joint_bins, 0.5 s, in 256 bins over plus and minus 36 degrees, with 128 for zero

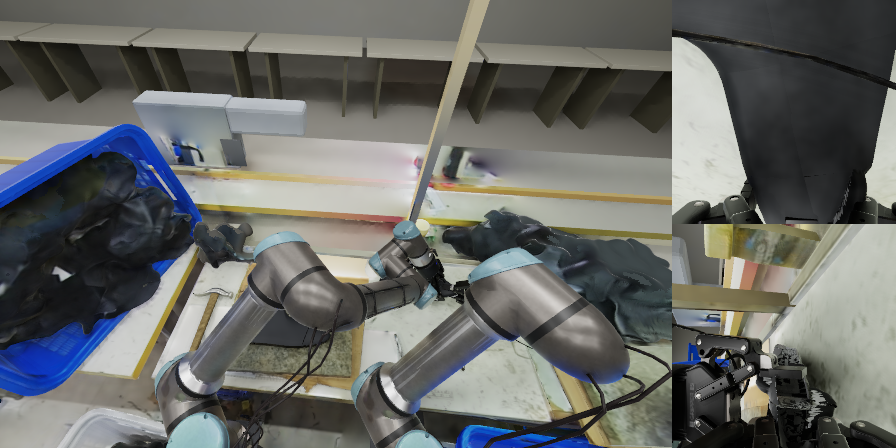R joints 31 -54 99 -76 -42 114, 505 -424 75, 35 87 -35, -12 -32 -94, 26. L joints 39 -41 76 -147 -122 52, 507 -414 66, -21 -58 -79, 94 -33 0, 66. Camera -47 -42 986, 68 3 -73, 6 -100 2

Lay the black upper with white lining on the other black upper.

128 128 128 127 128 128 0 128 128 128 128 128 128 255
